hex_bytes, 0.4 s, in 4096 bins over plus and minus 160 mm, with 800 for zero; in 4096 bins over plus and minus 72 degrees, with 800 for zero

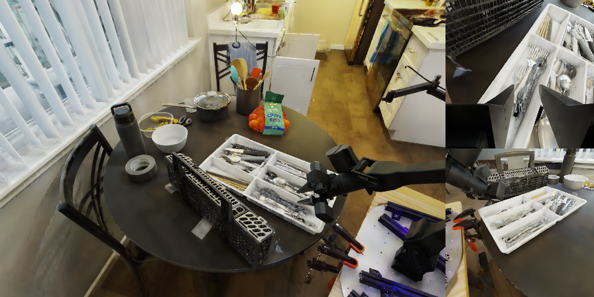R 240 623 481, -67 71 24, 15 -18 97, 34. Camera 721, -2 65 76, 100 2 0

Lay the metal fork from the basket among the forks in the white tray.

88D87571F7F47A381A7A8
